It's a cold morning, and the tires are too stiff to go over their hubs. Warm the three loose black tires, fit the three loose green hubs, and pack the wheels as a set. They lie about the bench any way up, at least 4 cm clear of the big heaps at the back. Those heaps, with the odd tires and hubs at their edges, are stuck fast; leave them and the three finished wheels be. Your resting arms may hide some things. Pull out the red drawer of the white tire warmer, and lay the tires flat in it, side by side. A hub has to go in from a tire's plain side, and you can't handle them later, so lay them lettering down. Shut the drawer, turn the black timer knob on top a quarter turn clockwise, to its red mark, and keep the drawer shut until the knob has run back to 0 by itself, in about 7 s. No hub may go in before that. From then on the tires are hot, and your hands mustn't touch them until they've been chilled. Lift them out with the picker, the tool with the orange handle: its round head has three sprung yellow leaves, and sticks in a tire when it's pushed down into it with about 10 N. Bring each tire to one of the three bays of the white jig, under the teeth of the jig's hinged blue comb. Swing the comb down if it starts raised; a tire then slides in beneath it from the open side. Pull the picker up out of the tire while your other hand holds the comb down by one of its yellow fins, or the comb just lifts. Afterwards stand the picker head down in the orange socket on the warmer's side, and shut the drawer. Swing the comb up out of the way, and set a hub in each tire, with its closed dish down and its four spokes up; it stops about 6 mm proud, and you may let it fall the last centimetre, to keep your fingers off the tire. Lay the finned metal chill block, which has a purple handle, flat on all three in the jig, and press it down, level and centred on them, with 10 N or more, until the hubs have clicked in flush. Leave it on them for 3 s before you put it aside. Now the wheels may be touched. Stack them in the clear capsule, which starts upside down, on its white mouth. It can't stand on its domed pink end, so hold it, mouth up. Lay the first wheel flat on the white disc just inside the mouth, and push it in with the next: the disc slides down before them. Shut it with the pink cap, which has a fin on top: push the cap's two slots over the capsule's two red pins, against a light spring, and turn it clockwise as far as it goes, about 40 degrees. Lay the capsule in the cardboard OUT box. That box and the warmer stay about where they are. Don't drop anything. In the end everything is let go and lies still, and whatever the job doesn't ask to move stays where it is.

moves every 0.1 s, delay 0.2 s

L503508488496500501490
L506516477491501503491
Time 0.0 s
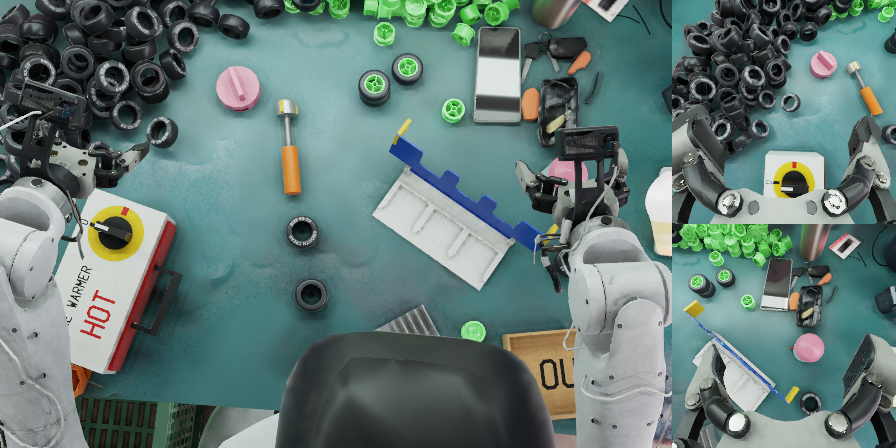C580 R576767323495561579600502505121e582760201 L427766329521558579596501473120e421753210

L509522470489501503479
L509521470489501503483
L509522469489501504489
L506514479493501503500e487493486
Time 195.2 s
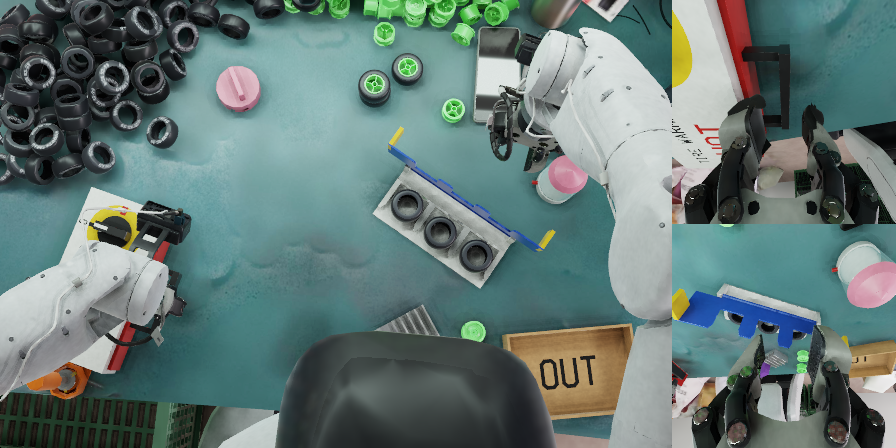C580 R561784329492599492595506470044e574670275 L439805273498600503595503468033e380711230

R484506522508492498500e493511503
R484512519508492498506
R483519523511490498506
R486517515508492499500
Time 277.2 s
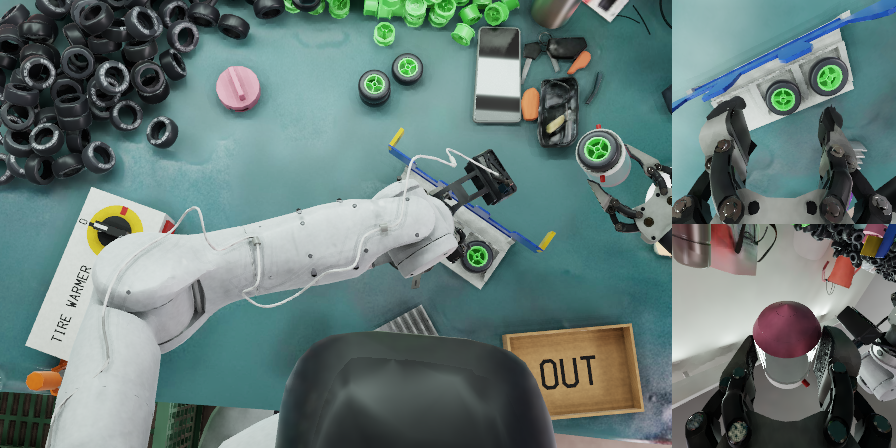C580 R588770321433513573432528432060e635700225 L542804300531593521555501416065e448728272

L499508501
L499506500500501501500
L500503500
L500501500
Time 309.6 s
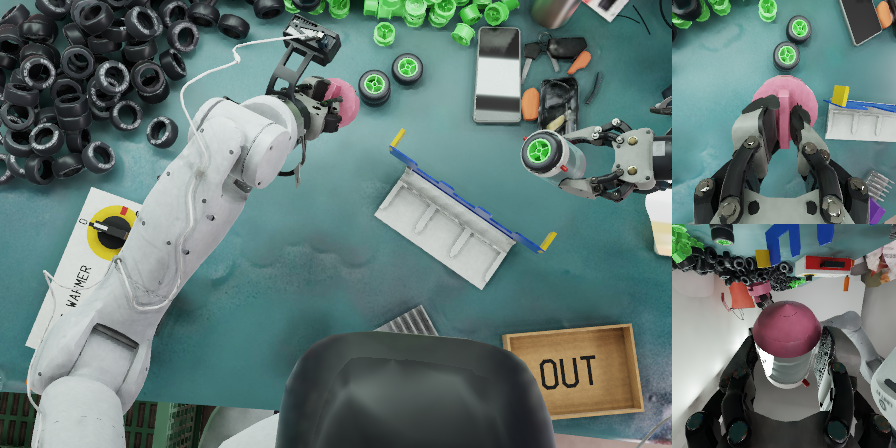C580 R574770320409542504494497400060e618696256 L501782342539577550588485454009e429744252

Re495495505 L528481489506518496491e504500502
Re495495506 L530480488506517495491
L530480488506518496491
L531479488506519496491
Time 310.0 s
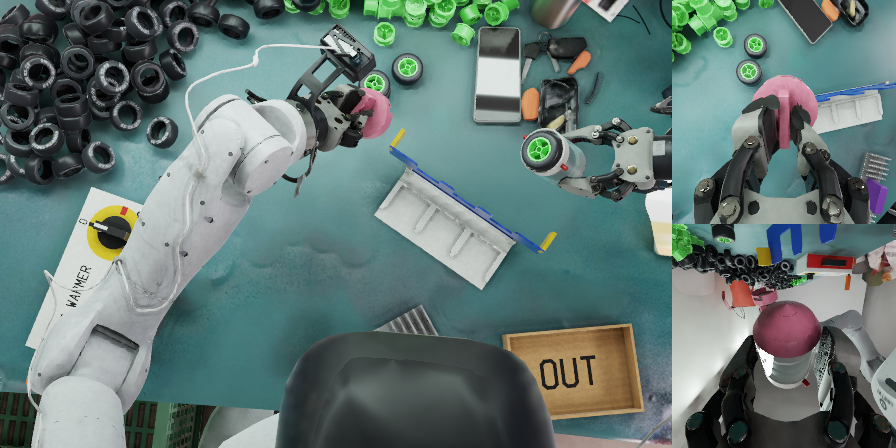C580 R573770320409542504494497400060e617695257 L512775335558570542570485430009e429744252

L530479489506518495491
L529480489506518495491
L529481488506518496491
L530480489506518496491
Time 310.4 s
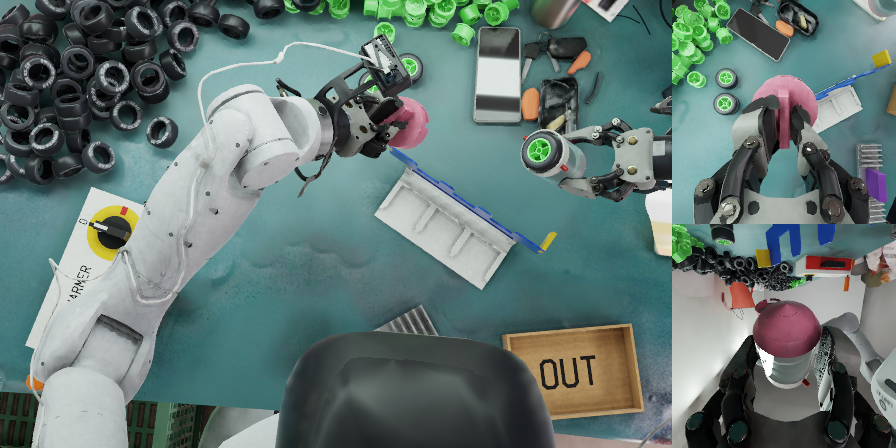C580 R574770320409542504494497400060e617694257 L523768329571563530548488413009e431742256

Re496497504 L530480488506518496491
Re495496505 L527481490506516496491
L523483491505514496491
L519486493503511497491
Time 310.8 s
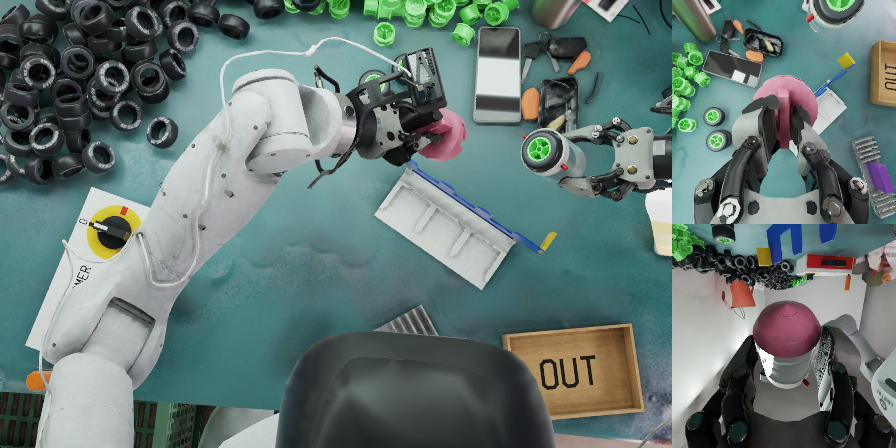C580 R573770320409542505494497400060e616694258 L532762324580558517526493404009e434739260

L512492497502506498491
L510493497502505499491
L509493496502506499491
L511491496502506498491e500489511
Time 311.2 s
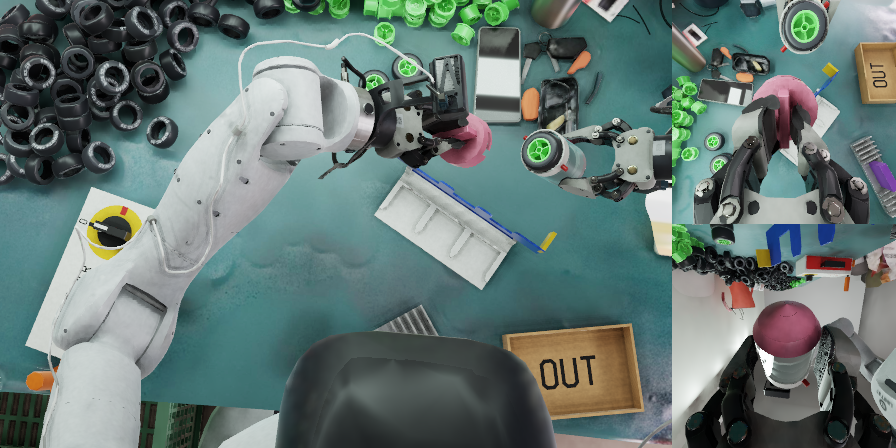C580 R574770320409542504494497400060e616693259 L539758321584554508511497401009e437737264

L509493498501505498491e497488511
L505496499501504500491
L505495499501504500491
L507494498502504499491
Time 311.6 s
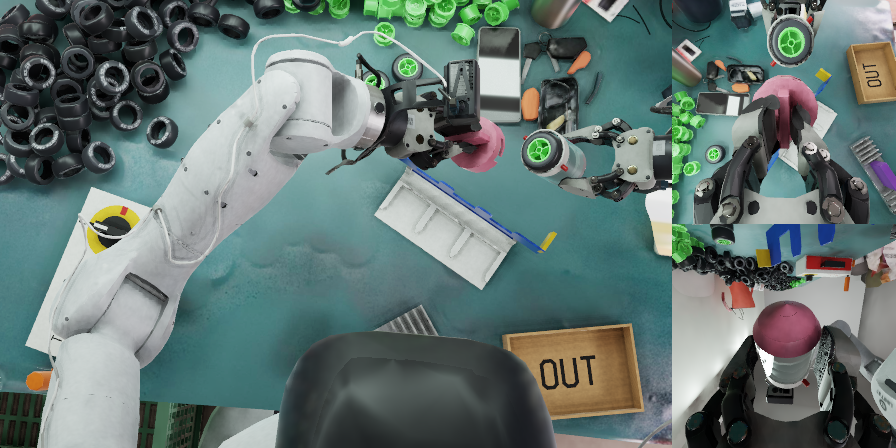C580 R574770320409542504494497400060e616693259 L542756320585552502503499400009e438734267

L508494497502504498491
Re496498504 L505496498e495490507
Re496498504 L502497500e494490507
L498499502
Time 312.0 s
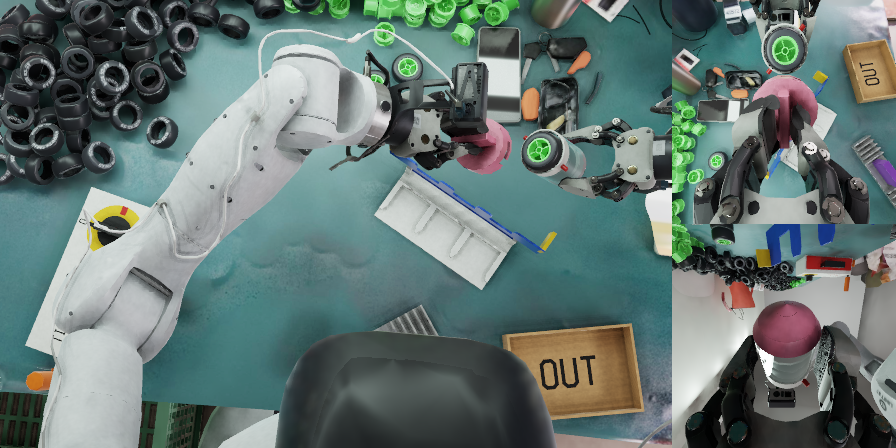C580 R574770320409542504494497400060e616693259 L544755319586552499498501400009e439732268

hold
hold
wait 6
L509497500
L518494500
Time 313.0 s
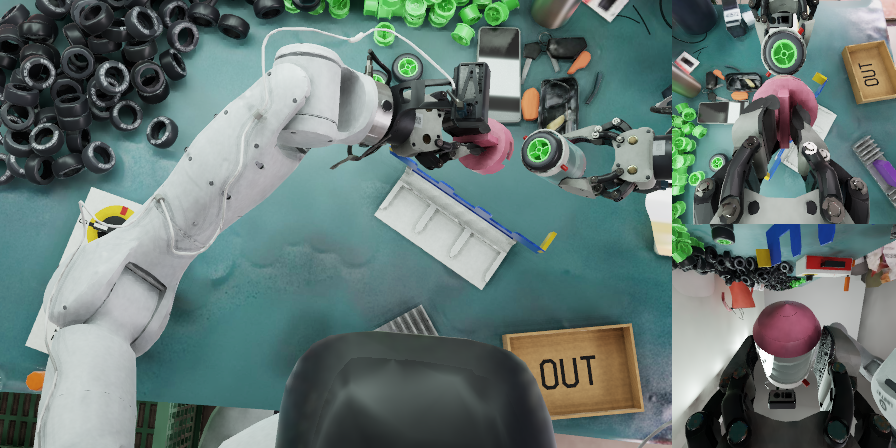C580 R574770320409542504494497400060e615692259 L544754319586551498497501400009e438730270

L529490497
L534489497500501499491
L530490497e518488509
L519498499e509491507
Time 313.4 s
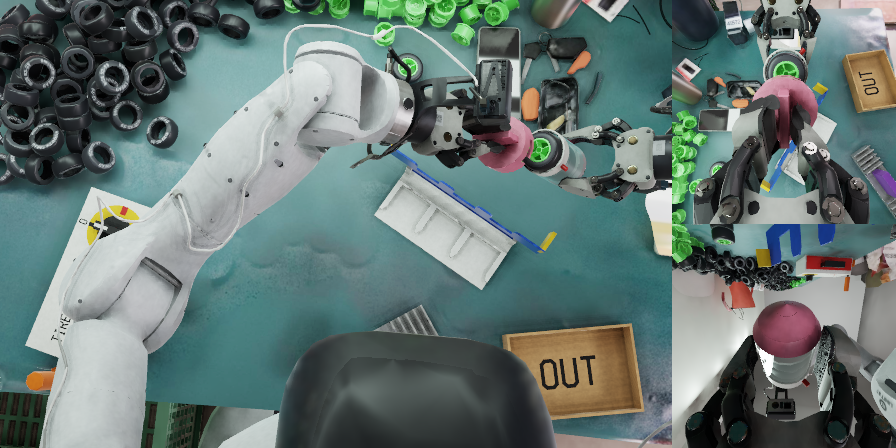C580 R574770320409542504494497400060e615692259 L552751319586551498497501400009e442728272

L510506500
L508510499
L508510498
L508511498
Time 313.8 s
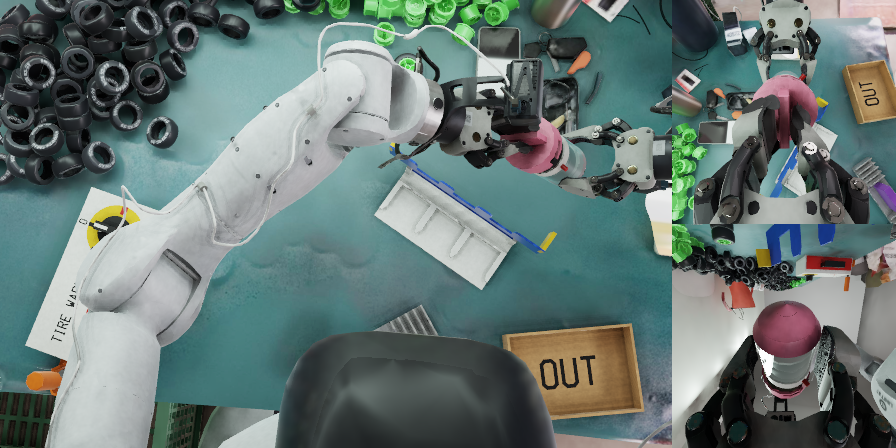C580 R574770320409542504494497400060e615692259 L559751318587550498497501400009e447726274

L508511497
L506511496e500498502
L505512494e498498501
R498497500 L503514495
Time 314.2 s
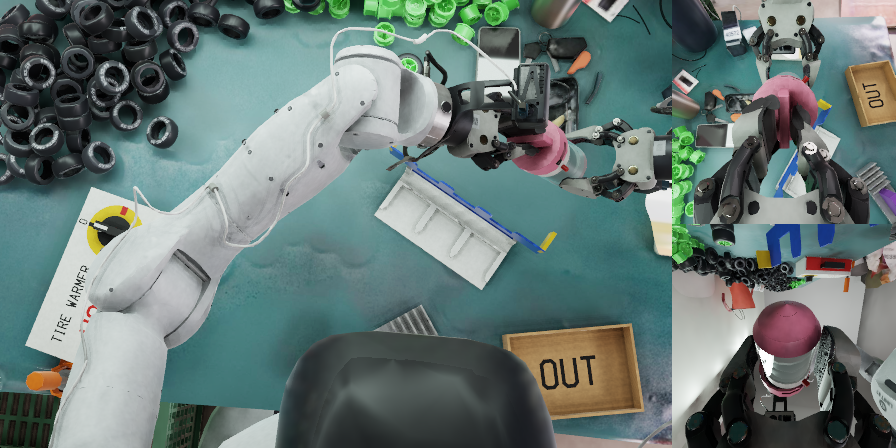C580 R574771320410543504494497400060e615692259 L562754318587550498497501400009e449726273

R499498500 L502512497
L502509497
L502509497
L503510497
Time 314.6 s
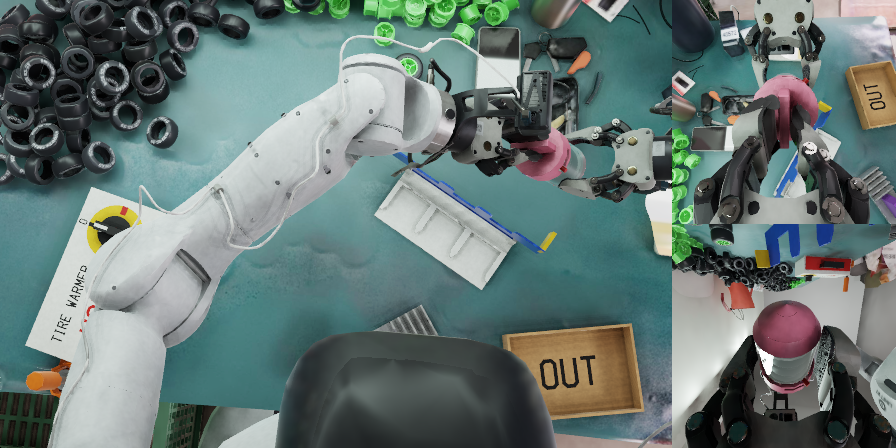C580 R574770319410543504494497400060e615692259 L563757317587549498497501400009e449725274

L502510497e499497502
L502511497e499496503
R498498501 L502512497
R497498501 L502512497
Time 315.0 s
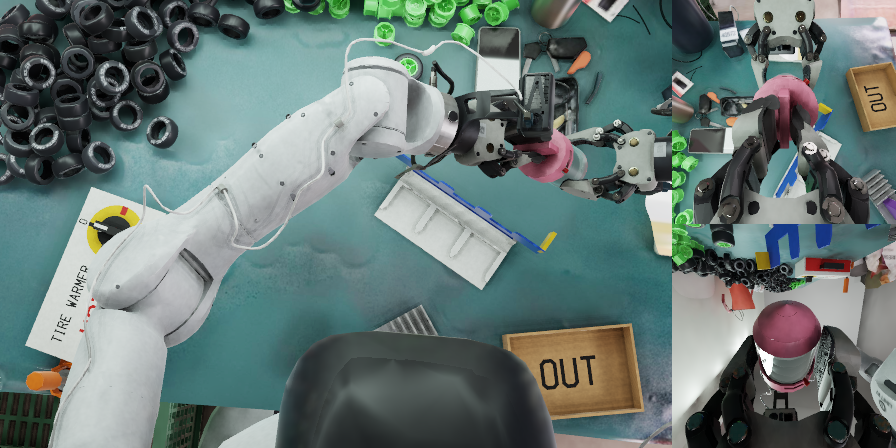C580 R574771319410543504494497400060e615692259 L564758317587549498497501400009e450725274

R496497501 L501511497
R495496501 L500510497
R495496501 L500509496
R495496501 L500509496
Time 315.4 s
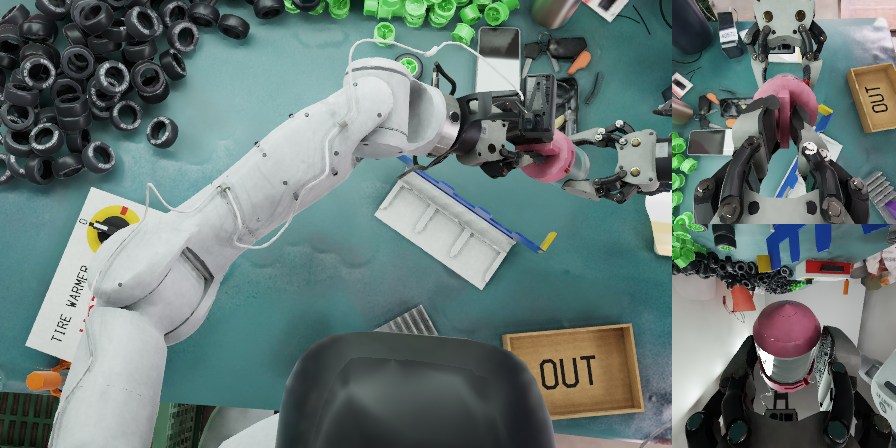C580 R575772319410544504494497400060e615692259 L565759317588548498497501400009e450724274

R495495501 L500509497
R494495501 L499509497
R494495501 L499509497
R494495501 L499509497
R494495501 L499509496504505502491
R494495501 L499509496508510502491
R495495502 L500509496510513502491
R495495502 L500509497511515502491
R495495502 L500509497511516502491e510477511
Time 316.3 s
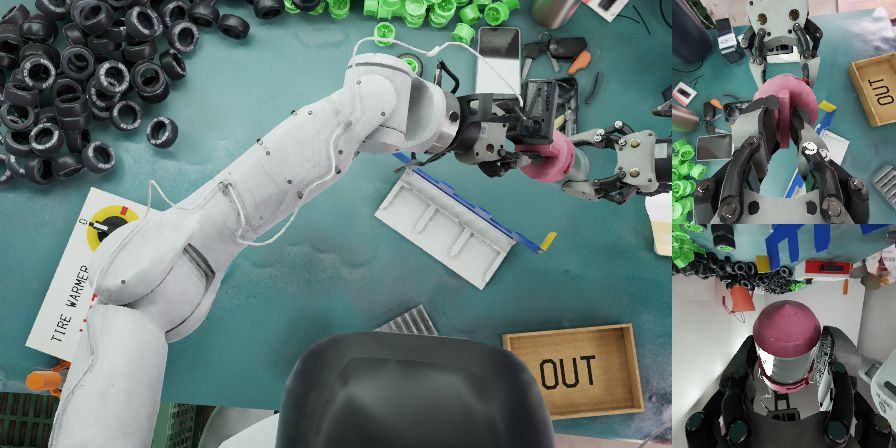C580 R575772319410544504494496400060e615692259 L565759317588548495491507401009e451723275

R495495502 L499509497511516502491e511474512
R494494502 L499509497513516503491
R494494502 L499508497513515503491
R494495502 L499509497511514503491
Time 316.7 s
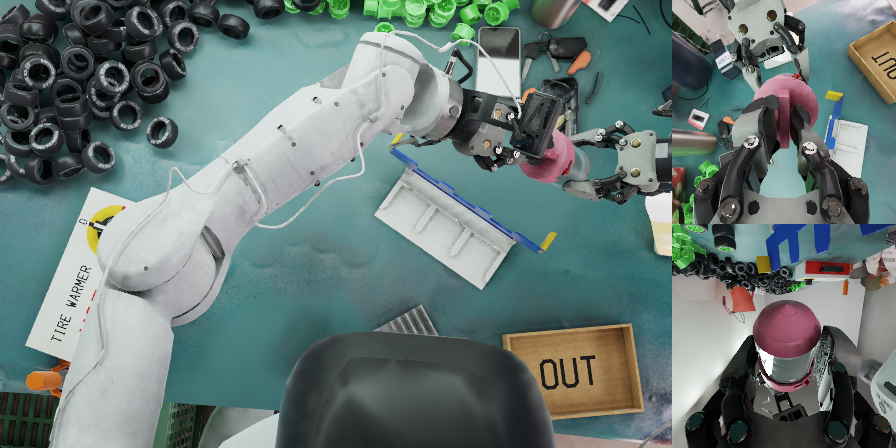C580 R575772319410544504494497400060e615692259 L564760318586548483468525409009e455714279

R495495502 L499509497511514503491e521477503
R495495502 L499509498510512503491e521479502
R494494502 L499509498509511503491
R494495501 L499509497508510503491
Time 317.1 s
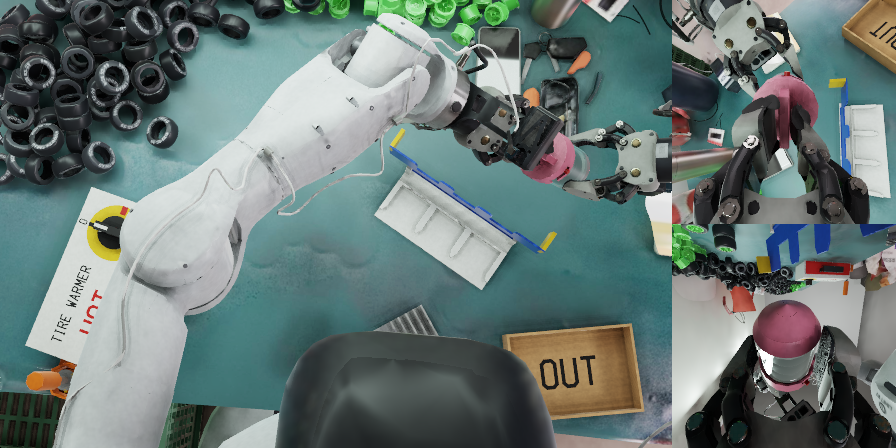C580 R575772319410544504494497400060e615692259 L563761319582551475452539422009e462706281

R494495502 L499509497507508503491
R494495502 L500500500500500500491
R495495501 L500500500500500500491
R495496500 L500501498
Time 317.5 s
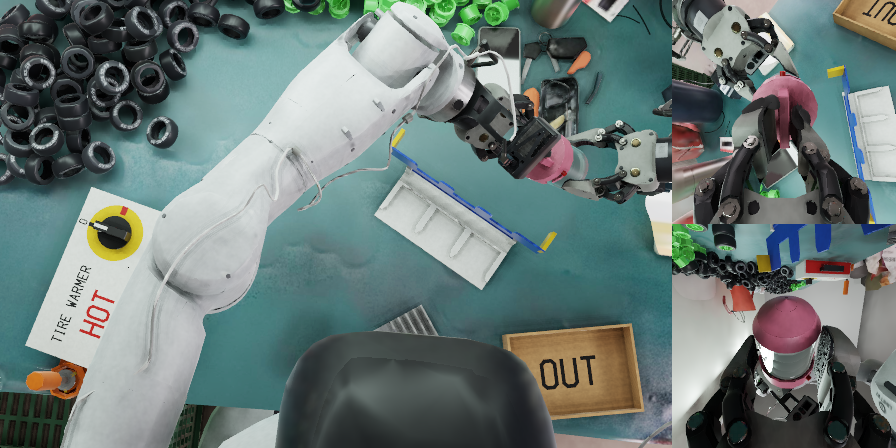C580 R575772319410544504494497400058e615692259 L563762319579554470443545431009e468702280

R496498499 L501503498
R496498500 L502503498
R496498500 L502503498
R496498499 L501503498
